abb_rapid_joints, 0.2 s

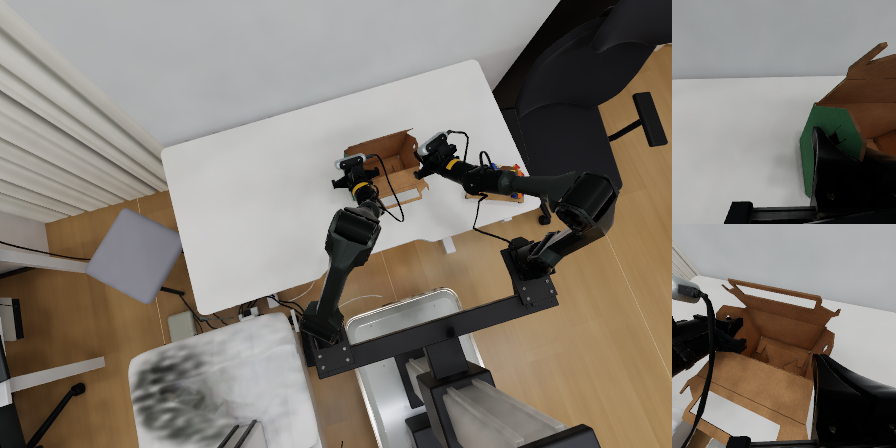R joints 31 100 -42 25 -14 -15, 376 -103 235, 68 31 -66, 37 -93 -5, 0. L joints -41 127 -57 -58 -44 25, 430 91 163, 82 1 -57, 1 -100 0, 3. Camera 42 257 1255, 20 -6 -98, -29 -96 0
T_ROB_R: MoveAbsJ [31.3,99.9,-41.7,24.6,-14.2,-14.6], vmax, fine, tool0;
T_ROB_R: g_MoveTo 0.0;
T_ROB_L: MoveAbsJ [-40.9,126.8,-57.3,-57.8,-43.7,25.4], vmax, fine, tool0;
T_ROB_L: g_MoveTo 2.5;

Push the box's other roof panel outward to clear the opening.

T_ROB_R: MoveAbsJ [33.9,104.3,-45.1,31.9,-19.0,-20.0], vmax, fine, tool0;
T_ROB_L: g_MoveTo 0.0;
